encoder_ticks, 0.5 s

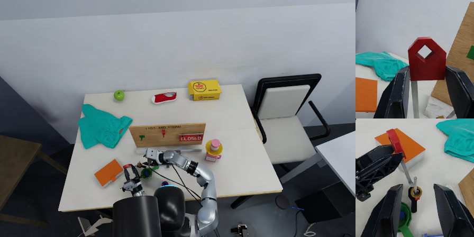R joints -85 -22 52 15 52 38 28, 324 138 166, 14 88 -46, 99 -11 8, 34. L joints -5 30 -26 -3 -22 -44 51, 297 228 133, 86 39 33, 27 -89 36, 36. Camera -82 -23 1177, 55 -2 -84, -5 -100 -1
1075,1800,2643,2213,2637,2478,2364,34,1986,2388,1749,2016,1802,1543,2633,36

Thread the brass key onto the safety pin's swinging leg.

1107,1727,2568,2096,2789,2720,2152,35,1986,2388,1749,2016,1802,1543,2633,25
